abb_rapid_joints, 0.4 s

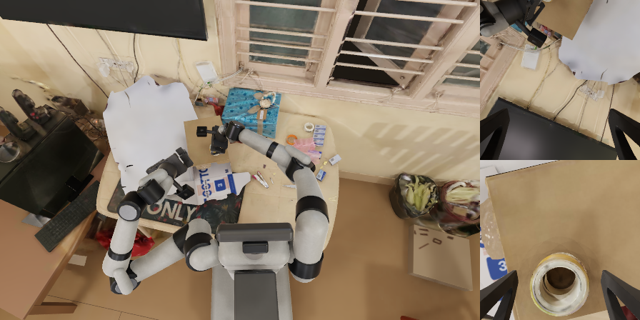R joints -58 1 -56 -76 8 52 -55, 498 160 187, 2 45 -89, 100 -3 0, 75. L joints 41 73 126 -140 30 -35 -92, 280 254 468, 77 2 -63, -35 85 -40, 89. Camera -153 21 1267, 47 2 -88, -1 -100 -2
T_ROB_R: MoveAbsJ [-57.9,0.8,-55.9,-75.9,8.4,52.1,-54.7], vmax, fine, tool0;
T_ROB_R: g_MoveTo 74.8;
T_ROB_L: MoveAbsJ [41.3,73.0,125.7,-139.9,29.9,-34.9,-91.9], vmax, fine, tool0;
T_ROB_L: g_MoveTo 89.4;

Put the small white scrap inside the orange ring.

T_ROB_R: MoveAbsJ [-60.0,1.0,-55.1,-76.5,9.1,53.4,-56.0], vmax, fine, tool0;
T_ROB_R: g_MoveTo 76.3;
T_ROB_L: g_MoveTo 89.3;
